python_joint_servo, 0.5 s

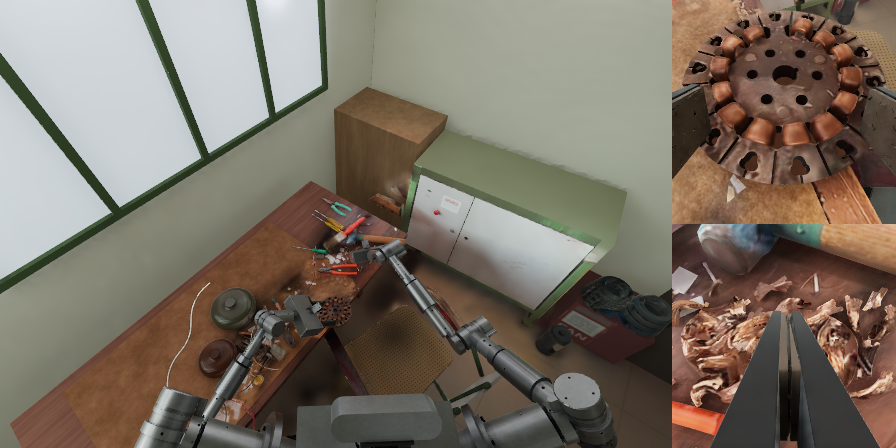R joints 154 -107 -85 -41 -3 57 20, 733 -60 43, 63 11 -77, 17 -98 0, 0. L joints 75 109 -75 -99 -31 63 32, 456 107 39, 34 -67 -66, -89 -45 0, 78. Camera -97 64 1222, 65 -1 -76, -3 -100 -2
right.servo_j([2.695, -1.875, -1.490, -0.710, -0.046, 1.002, 0.355])
right.gripper.move(0.000)
left.servo_j([1.310, 1.904, -1.304, -1.721, -0.546, 1.105, 0.559])
left.gripper.move(0.078)

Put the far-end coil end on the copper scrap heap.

right.servo_j([2.662, -1.904, -1.517, -0.773, -0.113, 1.017, 0.438])
right.gripper.move(0.023)
left.servo_j([1.296, 1.903, -1.304, -1.720, -0.541, 1.123, 0.542])
